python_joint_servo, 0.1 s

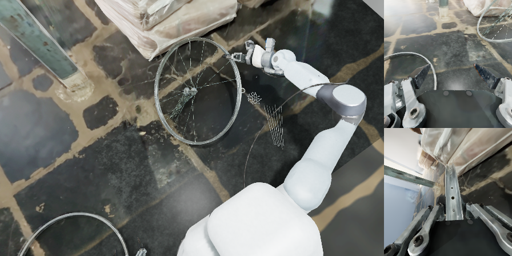R joints 14 20 -73 61 128 -26 -27, 658 -462 416, 76 46 -47, -2 -70 -72, 30. L joints 145 -69 -64 -121 -33 -6 23, 171 389 295, 80 -14 -58, -16 -99 2, 101. Camera 133 76 1453, 27 -17 -95, -54 -84 0
right.servo_j([0.238, 0.352, -1.282, 1.073, 2.243, -0.448, -0.478])
right.gripper.move(0.030)
left.servo_j([2.531, -1.212, -1.121, -2.104, -0.581, -0.112, 0.407])
left.gripper.move(0.101)

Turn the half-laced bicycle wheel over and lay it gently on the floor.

right.servo_j([0.193, 0.342, -1.300, 1.020, 2.247, -0.464, -0.565])
right.gripper.move(0.000)
